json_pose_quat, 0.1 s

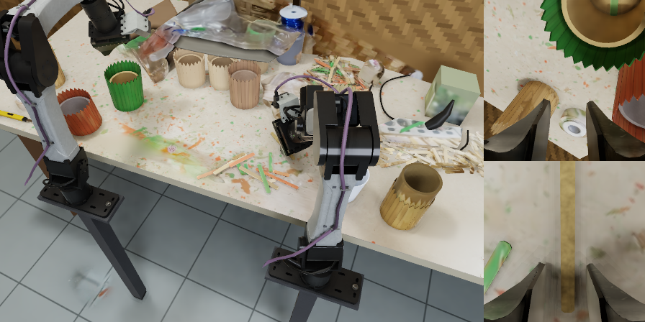R 342 -149 21, 42 49 -77, 77 -64 1, 29. L 361 394 213, 33 4 -94, -85 -43 -32, 26. Camera -362 -270 852, 58 21 -79, 34 -94 0
{"right": {"position": [0.342, -0.149, 0.021], "rotation": [0.141, -0.851, -0.398, -0.311], "gripper": 0.029}, "left": {"position": [0.361, 0.394, 0.213], "rotation": [0.108, -0.836, 0.522, -0.130], "gripper": 0.026}}

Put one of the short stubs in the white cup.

{"right": {"position": [0.343, -0.148, 0.059], "rotation": [0.149, -0.821, -0.431, -0.345], "gripper": 0.030}}
